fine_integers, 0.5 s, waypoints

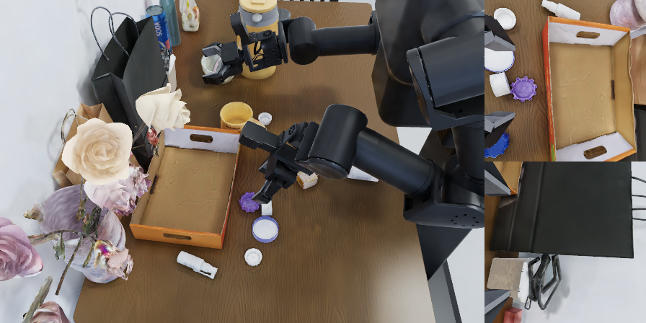R 471 -242 168, 96 12 -25, 13 -99 2, 107. L 281 124 122, 48 -7 -87, -14 -99 0, 78. Camera 275 698 950, 5 -61 -79, -100 -7 -1
47139,-24210,16795,-24316,-1855,-18801,10660,28063,12438,12163,30009,-2104,7768,7810

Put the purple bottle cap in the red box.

47139,-24210,16795,-24316,-1855,-18801,10660,29486,10402,5583,30696,-2048,5461,7716
